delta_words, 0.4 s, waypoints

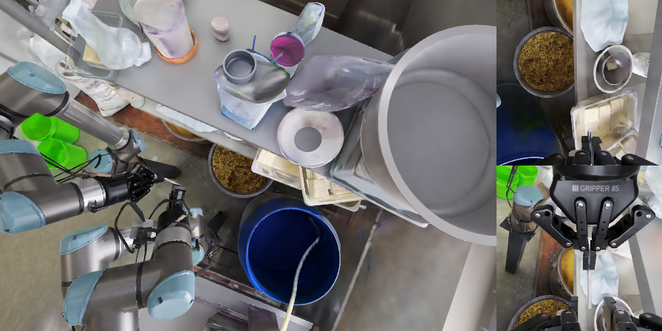R -216 607 -25, -28 78 56, 38 -44 81, 30. L -275 631 16, 47 85 23, 39 -43 81, 5. Camera 1187, 0 100 9, 100 0 0

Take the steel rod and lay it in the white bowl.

R left 10 down 32 away 23 tipaway 0 close 1 L right 0 tipaway 0 close 5
